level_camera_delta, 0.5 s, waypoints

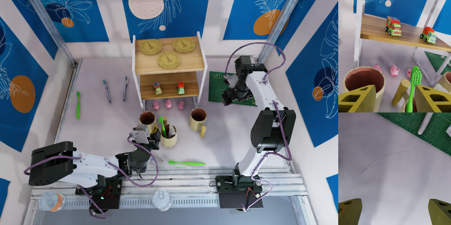R 299 799 524, 1 99 14, 94 -5 33, 67. L -88 783 372, 19 10 98, 95 -28 -15, 38. Camera 960, -1 87 50, 100 1 0

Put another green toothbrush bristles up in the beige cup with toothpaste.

R500500500500500500499 L335541617427490523501
